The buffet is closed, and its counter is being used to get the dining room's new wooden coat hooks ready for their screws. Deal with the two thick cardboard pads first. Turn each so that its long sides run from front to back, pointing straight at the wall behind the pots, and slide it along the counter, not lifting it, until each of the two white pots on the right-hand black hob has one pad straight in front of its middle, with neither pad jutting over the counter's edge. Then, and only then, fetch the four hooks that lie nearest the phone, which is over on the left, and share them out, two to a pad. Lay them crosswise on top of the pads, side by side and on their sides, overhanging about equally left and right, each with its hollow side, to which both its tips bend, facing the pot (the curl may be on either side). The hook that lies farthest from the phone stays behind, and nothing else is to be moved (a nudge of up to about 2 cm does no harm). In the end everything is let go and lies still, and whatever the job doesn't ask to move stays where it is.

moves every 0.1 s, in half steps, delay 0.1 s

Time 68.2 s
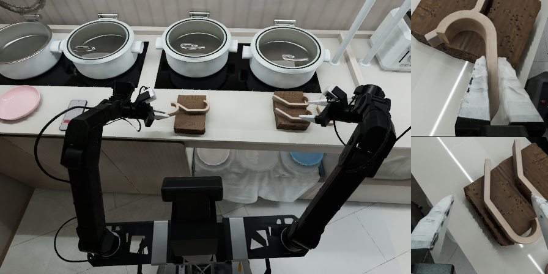C560 R592671380436554554564500577081 L465684384580555525530501404009

L605508476499550498491
L576510482498536499491
L557510491498524499491
L528508496498512499491
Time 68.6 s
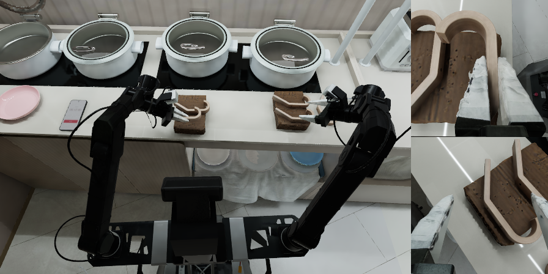C560 R592671380436554554564500577081 L483685379584554500499501400009

L510506503
hold
hold
hold
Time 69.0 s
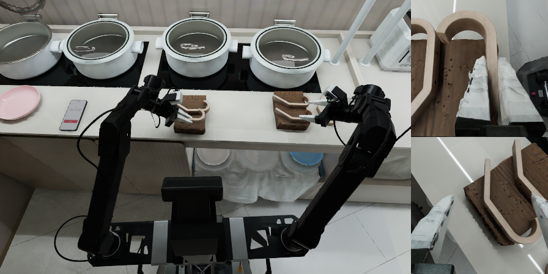C560 R592671380436554554564500577081 L486686379584555496496500400009

hold
L506512500
L515526500
L513536498
L514536496
L509532496
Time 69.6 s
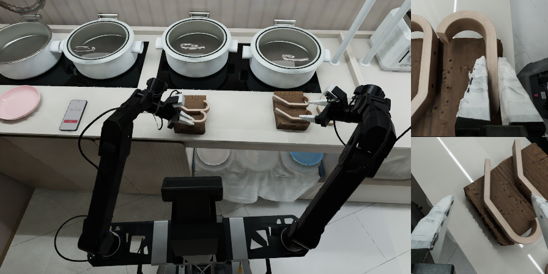C560 R592671380436554554564500577081 L487691379584554496495501400009

L507528498
L503516497499500502525
L501508496499500502525
L501502496498500501518
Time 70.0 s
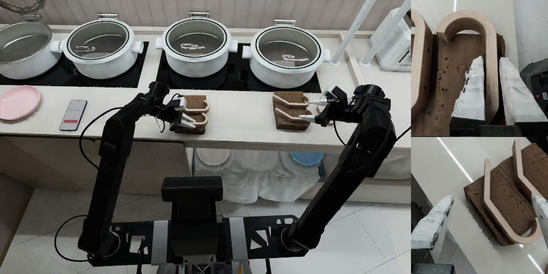C560 R592671380436554554564500577081 L488695379584554497495501400022

hold
hold
hold
hold
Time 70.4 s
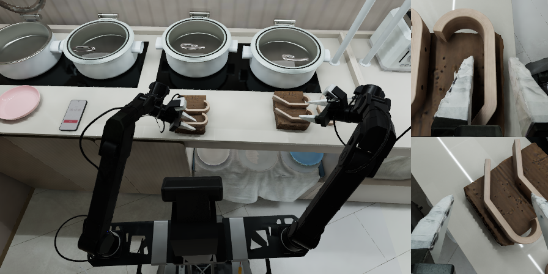C560 R592671380436554554564500577081 L488695379584554496495500400032

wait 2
L496486501
L491470502
L471446494502500499540
L451434484502500499540
L423422472502498499533
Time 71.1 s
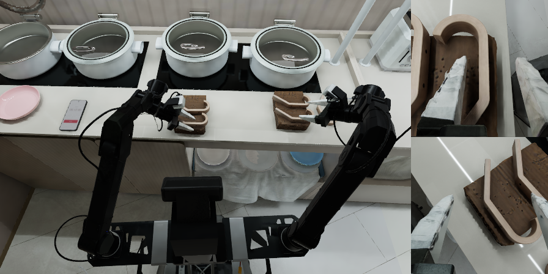C560 R592671380436554554564500577081 L485690377583555494494498400055

L411414462505498497515
L413418461502498499506
L421430463
L445448474
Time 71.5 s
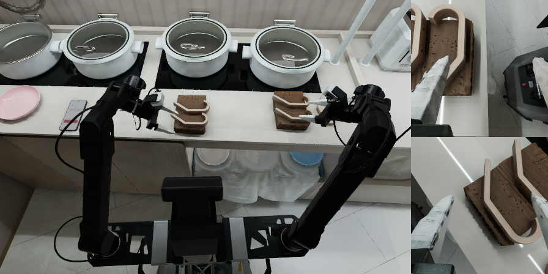C560 R592671380436554554564500577081 L470677370583555494494499400079

L459462482
L480476490
L492486498
L496492501
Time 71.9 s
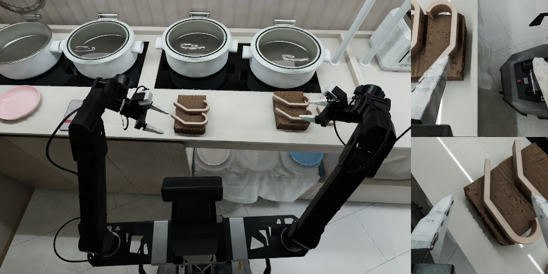C560 R592671380436554554564500577081 L463672366583555495495499400079

L498494501
L498496501
L498496499
L498496499
L498496501
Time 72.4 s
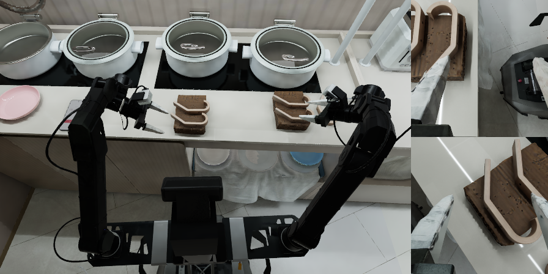C560 R592671380436554554564500577081 L463671366583555495494499400079

L498494501
L498496501
L498496499
L498496499
L498496501
L498494501
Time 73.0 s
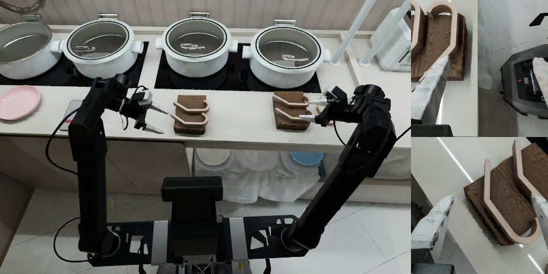C560 R592671380436554554564500577081 L463671366583555495494499400079

L498494501
L498496499
L498496499
L498496501
